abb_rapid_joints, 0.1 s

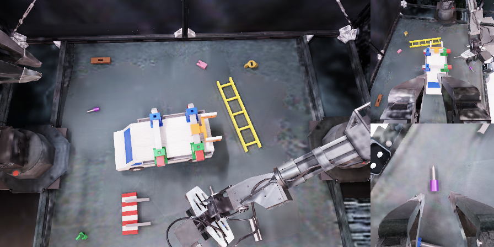R joints 21 20 14 11 25 -20, -205 -2 44, -27 43 -86, 84 54 1, 31. L joints 5 -41 -1 2 83 -2, 30 244 473, 9 -75 -66, -99 -13 1, 15. Camera -188 29 822, 34 -2 -94, -3 -100 1
T_ROB_R: MoveAbsJ [21.2,20.1,14.3,10.8,24.8,-19.8], vmax, fine, tool0;
T_ROB_R: g_MoveTo 31.3;
T_ROB_L: MoveAbsJ [5.4,-41.4,-1.4,1.5,83.4,-2.5], vmax, fine, tool0;
T_ROB_L: g_MoveTo 15.3;

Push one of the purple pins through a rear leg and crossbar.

T_ROB_R: MoveAbsJ [21.3,22.7,13.5,11.2,23.8,-20.2], vmax, fine, tool0;
T_ROB_R: g_MoveTo 31.2;
T_ROB_L: g_MoveTo 15.0;
